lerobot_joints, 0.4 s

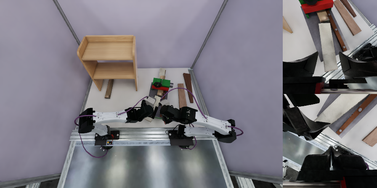R joints 71 51 57 -69 16 41, 79 -141 187, 41 34 -84, 48 -87 -12, 0. L joints -77 82 57 -12 -32 -29, 164 -60 168, 67 -53 -51, -57 -81 9, 75. Camera -180 11 964, 52 1 -85, -1 -100 -1
{"right_j1.pos": 71.3, "right_j2.pos": 51.0, "right_j3.pos": 57.5, "right_j4.pos": -68.7, "right_j5.pos": 15.6, "right_j6.pos": 40.6, "right_grip.pos": 0, "left_j1.pos": -76.9, "left_j2.pos": 82.3, "left_j3.pos": 56.8, "left_j4.pos": -12.1, "left_j5.pos": -31.7, "left_j6.pos": -28.5, "left_grip.pos": 86}

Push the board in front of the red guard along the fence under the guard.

{"right_j1.pos": 85.3, "right_j2.pos": 63.7, "right_j3.pos": 53.3, "right_j4.pos": -58.4, "right_j5.pos": 20.0, "right_j6.pos": 61.5, "right_grip.pos": 0, "left_j1.pos": -55.7, "left_j2.pos": 84.6, "left_j3.pos": 51.0, "left_j4.pos": 0.1, "left_j5.pos": 6.5, "left_j6.pos": 4.8, "left_grip.pos": 19}
